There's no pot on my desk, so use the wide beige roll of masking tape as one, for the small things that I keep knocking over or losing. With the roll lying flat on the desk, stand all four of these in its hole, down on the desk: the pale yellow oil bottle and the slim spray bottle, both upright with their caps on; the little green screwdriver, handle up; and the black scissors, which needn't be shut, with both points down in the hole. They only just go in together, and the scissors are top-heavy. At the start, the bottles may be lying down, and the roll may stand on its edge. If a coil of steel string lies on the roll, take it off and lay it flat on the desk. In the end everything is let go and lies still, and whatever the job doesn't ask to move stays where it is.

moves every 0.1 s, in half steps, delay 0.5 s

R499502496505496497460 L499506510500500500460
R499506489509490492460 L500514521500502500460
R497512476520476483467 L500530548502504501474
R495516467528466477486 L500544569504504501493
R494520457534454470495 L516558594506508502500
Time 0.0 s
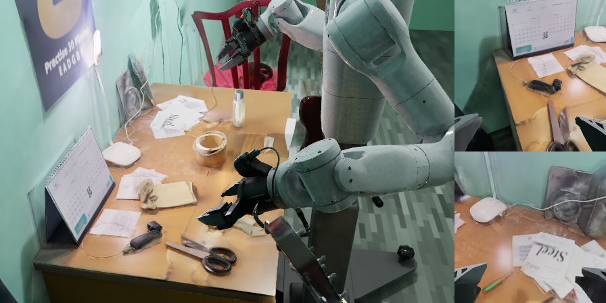C533 R494653610420558488485500599079e613640590 L494652433428557540550503586079e610628445

R494524450539444468500 L530568609505508504500
R491524452537438467500 L546574612506508502500
R491526452533436466500 L554572612506508502500
R490524457529434467500 L565570605506508502500
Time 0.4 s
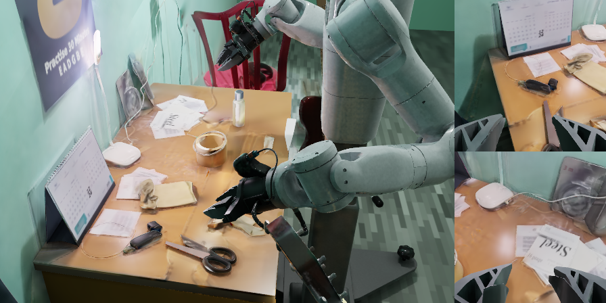C533 R494655606429568485470490595033e610635603 L494658441428556541551503586039e612629451

R489520459526432470500 L574566603506508500500
R484518462519432472500 L583568593506506500500
R482516457513432470500 L588566591506506500500
R478514454506432473500 L596564585505506497500
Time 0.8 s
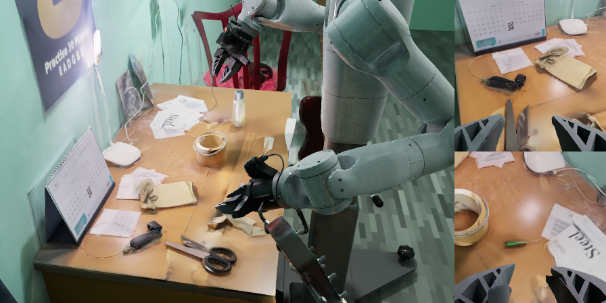C533 R493662595457588478430483569033e594623627 L502672462429553546556503583039e620626465

R480514448500432473500e371450478 L599558580506506500500e530444517
R483516453496432472500 L589550564504504499500e528452498
R480516461494432471500 L584546554503504497500
R484514464491442474500 L556528537
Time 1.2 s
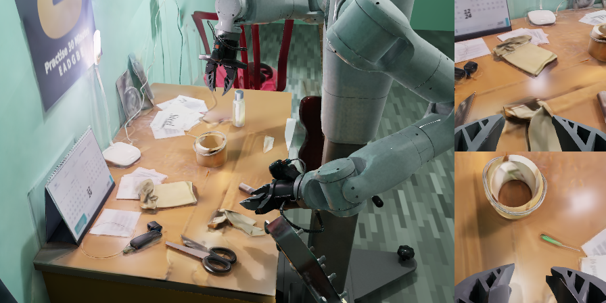C533 R494668586492597477403497524033e568611635 L518686482431551551561502579039e628618477

R483512474492452479500 L537518522
R488510484494468486500 L516506509e505490475
R489506495498482493500 L507502504e506494464
R494502498499492496500 L505500506
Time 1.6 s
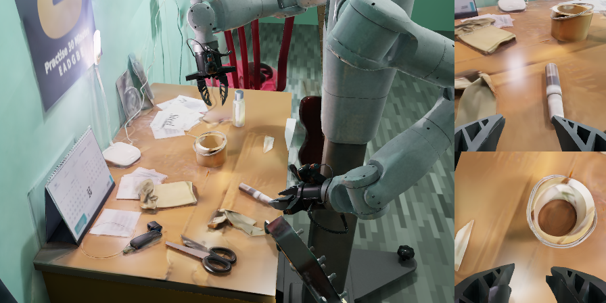C533 R492672574526593476406519471033e544603629 L535695495432549555564501577039e632609481

Re490488493
hold
hold
hold
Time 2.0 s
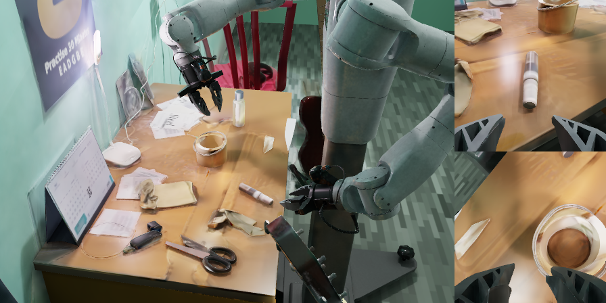C533 R491674569542588479419526447033e529595620 L540698497432549555563500577039e634606480

hold
R504510495
R511520493499500498500
R526544489498500493500
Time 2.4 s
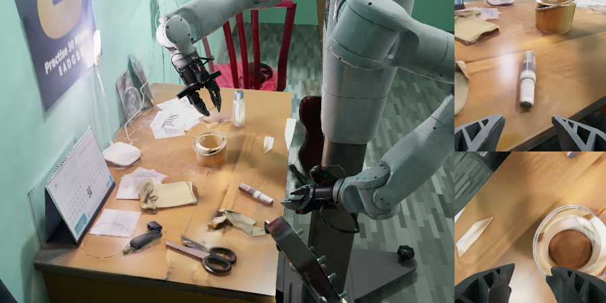C533 R490675569543588480420527447033e528594618 L540698498433549555563500577039e634606479

R534564485496502493500e495510488
R536564486496502493500e493506488
R531554495500500494500
R521536494
R519528493
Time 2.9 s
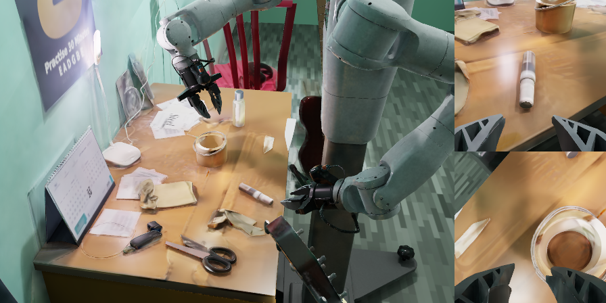C533 R492678568544587478420527447033e527595618 L540698498433549555563500577039e634606479

R509514497
R506506500e495492496
Re494490498
hold
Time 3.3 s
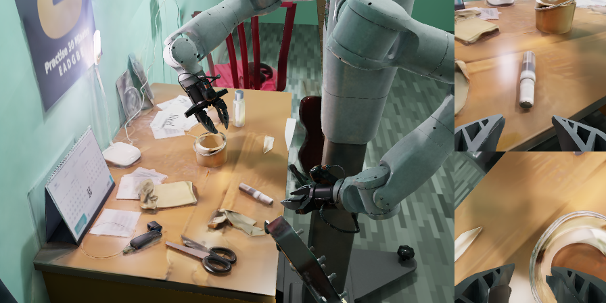C533 R497689565547585476420529447033e527597616 L540698498433549555563500577039e634606479

hold
hold
hold
R500500500500500500468
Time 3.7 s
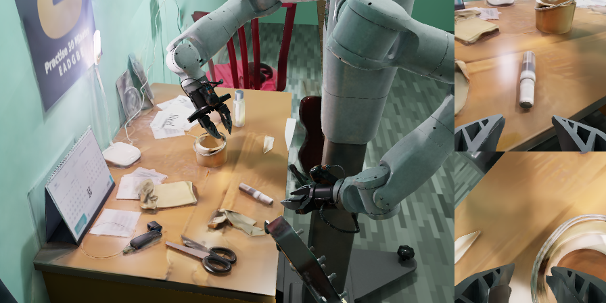C533 R499691565547585476420529447033e527598616 L540698498433549555563500577039e634606479

R500500500500500500468
R500500500500500500482
hold
hold
hold
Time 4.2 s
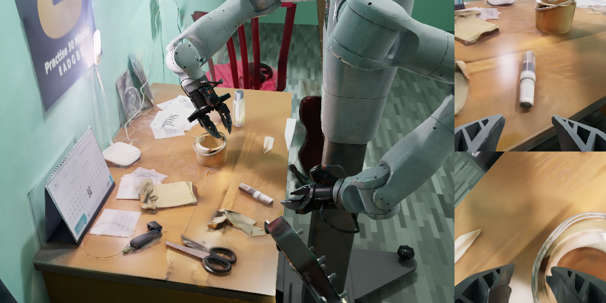C533 R498691565547585476421529447018e526597616 L540698498433549555563500577039e634606479

hold
hold
R497488497
R495476496
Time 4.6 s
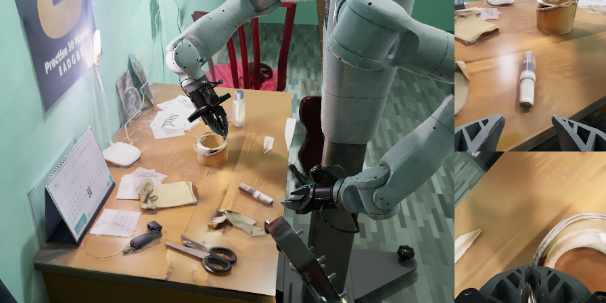C533 R499691565547585476421529447005e526597616 L540698498433549555563500577039e634606479

R497452497
R499434498
R525448493499502504496e515452534
R555470489496504507496e532458547
R600496488495506509496
R623510478494510515496
R633534473489514516496
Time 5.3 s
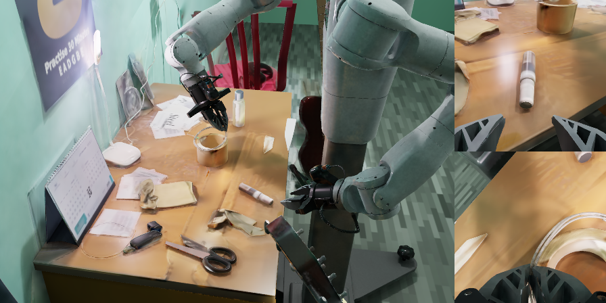C533 R499683564548585476421530447005e528593619 L540698498433549555563500577039e634606479

R630552470486516519496
R590568479487516517496e579542536
R553572482488514513496e556546517
R517560491493512508496
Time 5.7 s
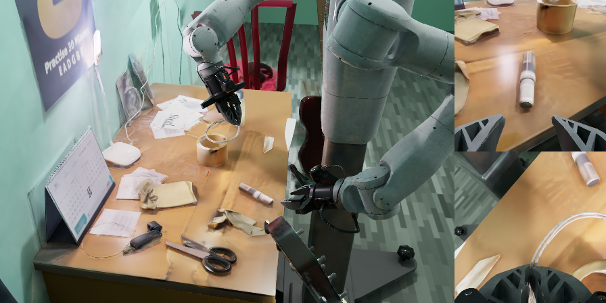C533 R514680560538588471415520451005e537589629 L540698498433549555563500577039e634606479

R507542496495506503496
R498522501
R501508502
hold
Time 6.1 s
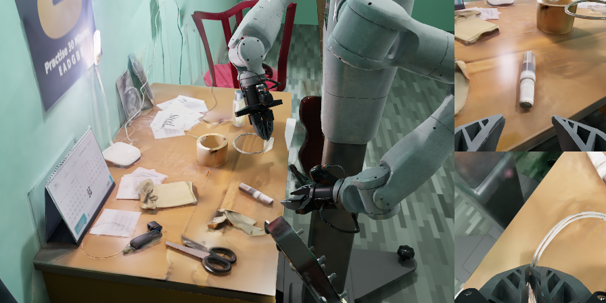C533 R530693555520589459408502460005e551593637 L540698498433549555563500577039e634606479

hold
hold
hold
R501514502
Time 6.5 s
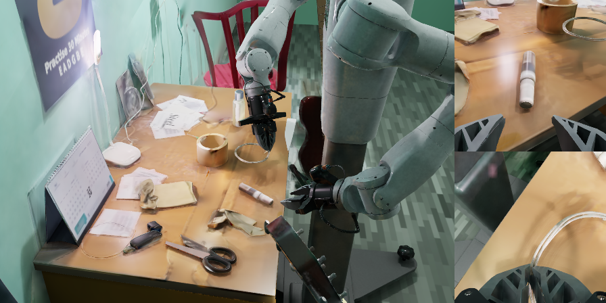C533 R531698554517588456407500462005e554597637 L540698498433549555563500577039e634606479

R500528500
R502540501
R504546501
R506536502
R504524499
R502512501
R502504501
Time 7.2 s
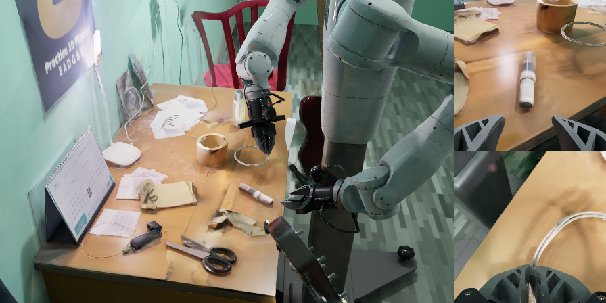C533 R530703554517588456407499462005e553599636 L540698498433549555563500577039e634606479

hold
hold
L492506506502502501500
L483512514
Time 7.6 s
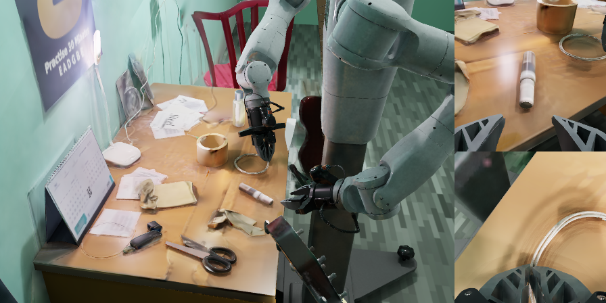C533 R531708554517588456407500462005e551601635 L540698498433549555563500577039e634606478

L464524529
L450534542
L448532543e473548494
L453528538501502502500e474542488
L470520531
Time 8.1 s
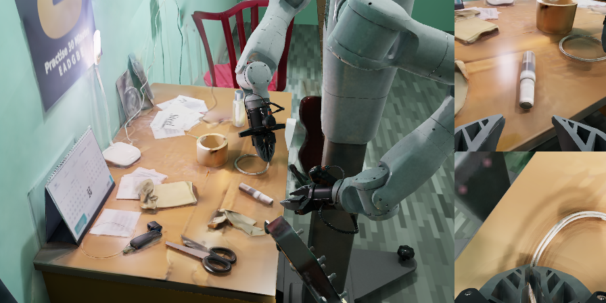C533 R531708554518588456407500462005e551601635 L538699499433549556564500577039e633609478

L477512520
L491508510
L497504503
hold
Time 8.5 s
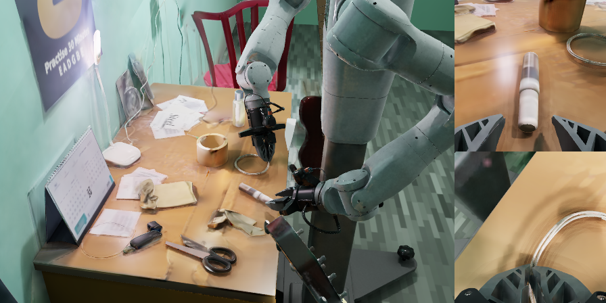C533 R531708554518588456407500462005e551601635 L529706506433549556564500577039e629616479

hold
hold
R500500500500500500522 L498500501500500500468
R500500500500500500522 L499500502500500500468
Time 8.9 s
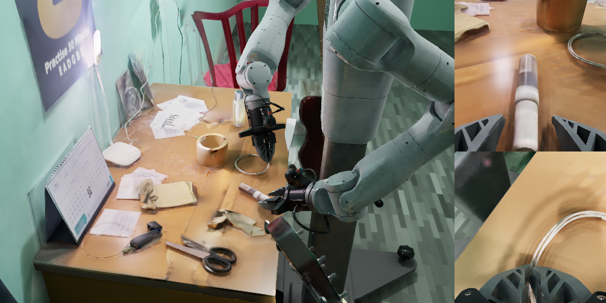C533 R531708554518588456407500462005e551601635 L527707509433548557565500576039e626620478

R500502500500500500516 L500500500500500500482
L500500500500500500489
L500500500500500500489
L500500500500500500489
hold
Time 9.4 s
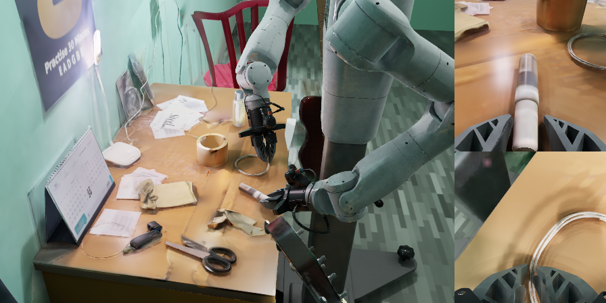C533 R531708554518588456407500462023e551601635 L526707509433548557565500576019e626620479

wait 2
R498488506 L495488496
R497478510 L487476494
R490460520 L463452497491506503490
R484446525 L445436502483512509490
R476434547499508502500 L414424529468528524490e483524472
R474428567499514502500 L395426550454540530490e459552461
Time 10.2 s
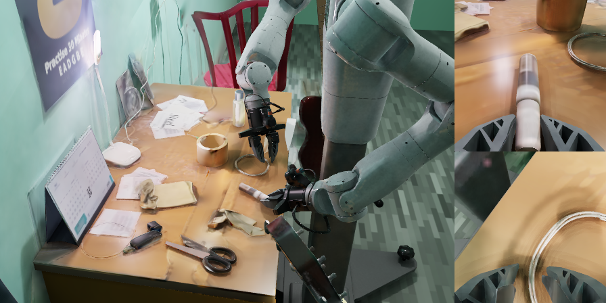C533 R531708554518588456407500462026e552600635 L526707509433548557565500576019e626620478

R468426593498520501500 L388420561450546535490
R463426602497524503500 L398422562452548536490
R460430613497528503500 L410432559454550536490
R462432614495528503500 L418436559454552536490
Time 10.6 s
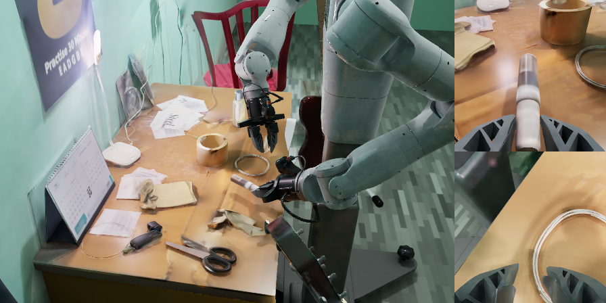C533 R530698560518588456407501464026e558595639 L516697510437553556572515567019e624622476

R460438620497528503500 L429444556454552534490
R460442622496528501500 L433446557456554535490
R462448622494528500500 L442452556456556535490
R461454624496530501500 L447456551456556535490
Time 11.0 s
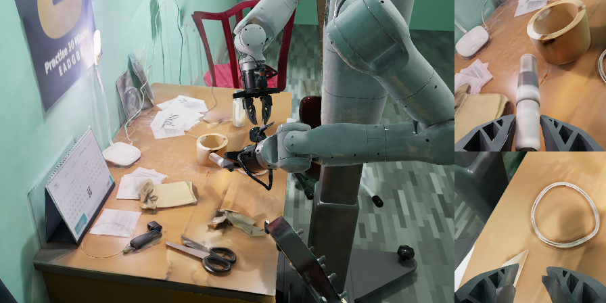C533 R524684579511586451402500478026e573585645 L496684521443560556581552527019e610634467

R466466609496526501500 L456462550457558533490
R471474591496520501500 L460466549459560532490
R482484561498514501500 L465470548461560532490
R485490537498508501500 L470474545461560532490
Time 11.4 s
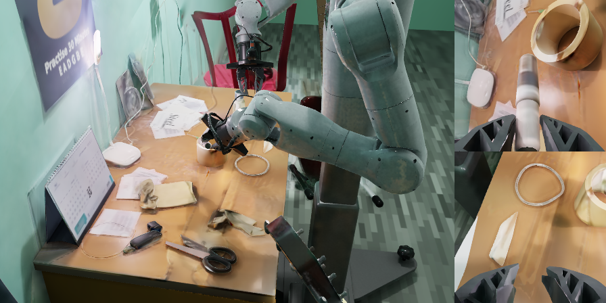C533 R518672603501584446400500497026e585580646 L484675531450567555567570475019e586645459

R493494517 L481478544464562531490
R496496507 L486480542464562529490
R498496499 L492486539466564530490
R498496499 L496488541468564530490e401452489
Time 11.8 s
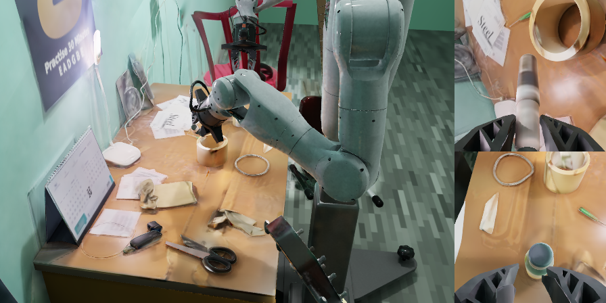C533 R512667621493582444401500512026e587579646 L476669541458573554529567432019e561646456

R498496499 L505496539469564528490e404444486
R498496499 L512500537469568528490
L525506535471568527490
L534510533474566526490e405404482
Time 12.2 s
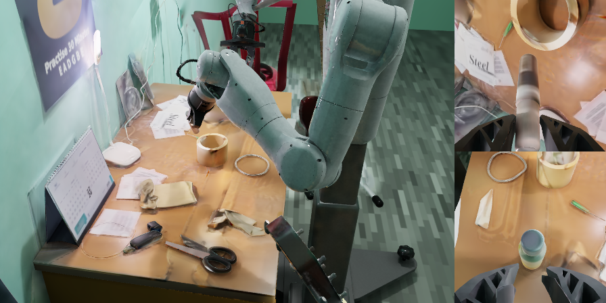C533 R512667624492582443401500514026e586580646 L474665550467579552478547415019e541641456

L536516525476560524490e407394483
L529518515479552523490
L524514509485536514490
L515510505491522508490e467450505
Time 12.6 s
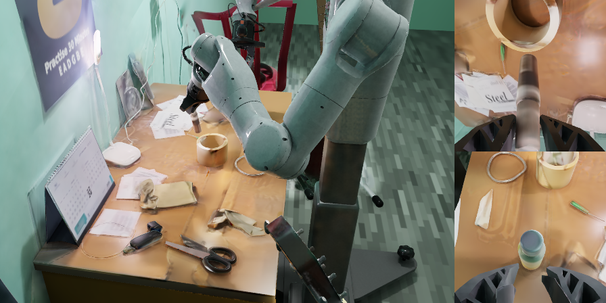C533 R512667624492582443401500514026e586580646 L478665559475583549432521430019e523630455

L506504502495510503490e480468503
L497502497
hold
hold
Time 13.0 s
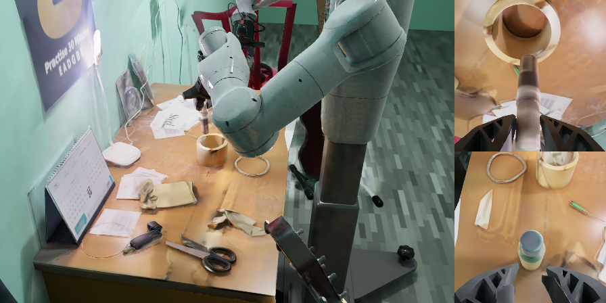C533 R512667624492582443401500514026e586579646 L484668563481587546409502458019e510615454

hold
hold
hold
hold
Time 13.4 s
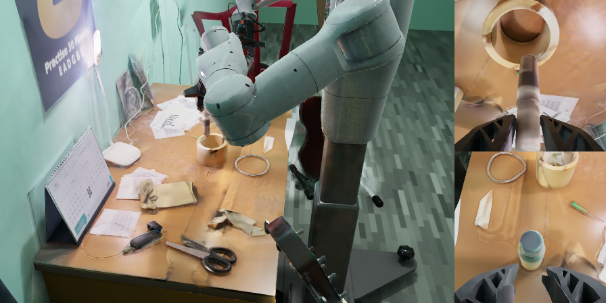C533 R512667624492582443401500514026e586579646 L485668564481587545407500462019e507611455

L503508497
L504518495502500501490
L504538495e494484492
L503556497e490480499
L493558496
L494556500
L495552503
L498552501e491492516
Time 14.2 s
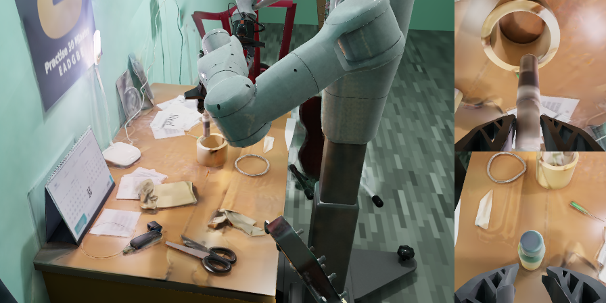C533 R512667624492582443401500514026e586579646 L486672564482586547407501462019e507611455

L498538501e488484513
L497524497
L498510499
hold
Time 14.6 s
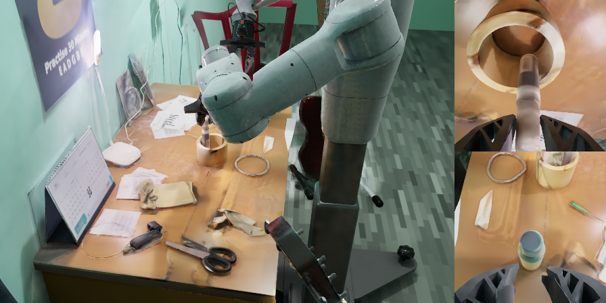C533 R512667624492582443401500514026e586579646 L484683564481587546407500462019e506609456

hold
hold
R500500500500500500524 L502500501500500500515
R500500500500500500524 L502500501500500500515
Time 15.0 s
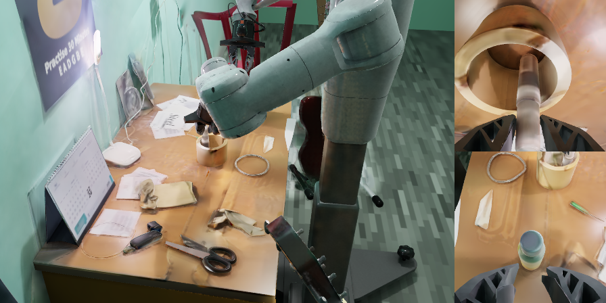C533 R512667624492582443401500514026e586579646 L484688564481587546407500462019e505608458

R500500500500500500513 L502500501500500500511
hold
hold
hold
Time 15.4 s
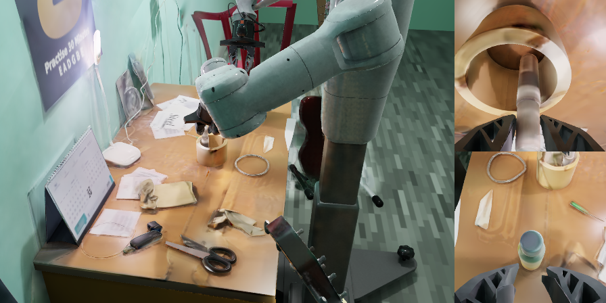C533 R512667624492582443401500514037e586579646 L484688564481587546407500462022e505608458

hold
R498510493
R498520485
R501542469 L502492494
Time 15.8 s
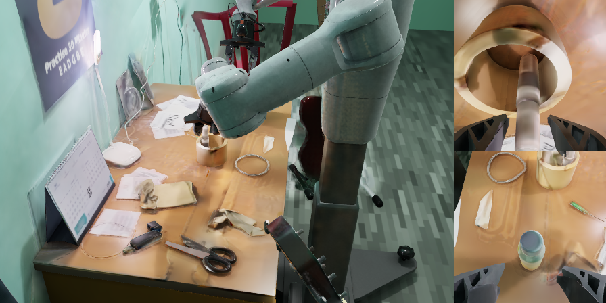C533 R512667624492582443401500514050e586580646 L484688564481587546407500462032e505608458

R502558459 L503482488
R504562453 L504464480e492468477
R505560456 L505450476e492458472
R504546466 L502458480
R504532478 L501472484
R503518490 L500486492
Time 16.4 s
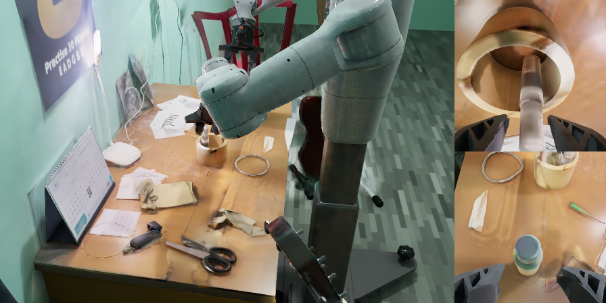C533 R510673618491582443401499514050e584581646 L485687563482587546407500462032e505607457

R505510497 L497494497
R502504501 L496498499e496490501
R502504501 L496498499e496490501
R502504501
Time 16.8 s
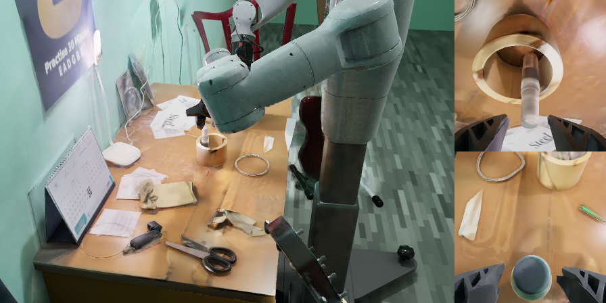C533 R510682611492581443401500514050e580582646 L487680559482587546407500462032e504602453

hold
hold
hold
hold
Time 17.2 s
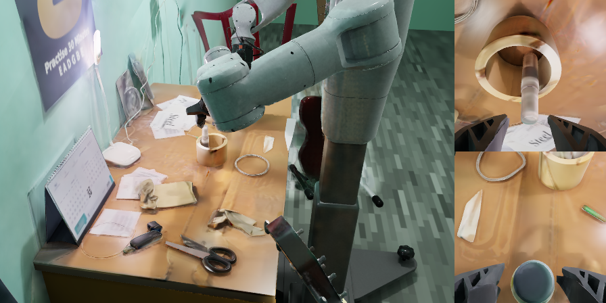C533 R510682611492582443401500513050e579583646 L486679559481587546407500462032e504601452

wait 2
R499500502500500500465 L498500491501492496493
R500500500500500500465 L496502484504486493493
R500500500500500500479 L491504466508470488500
R500500500500500500488 L488506448509456484500
R500488500500500500488 L486508433511442478500
R500476500500500500488 L489508426514432473500
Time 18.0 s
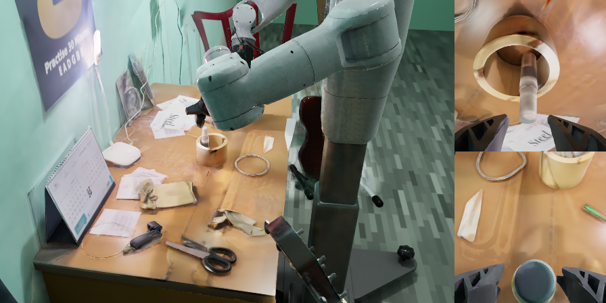C533 R511683611492582443401500514037e579583646 L486679558481587546408501460030e505601450

R493456489501496502490 L493508419517430472500
R487442480501494502490 L497510418516432474500
R474440448501484502490 L500510416518432474500
R462444424501474502490 L504510418519432472500
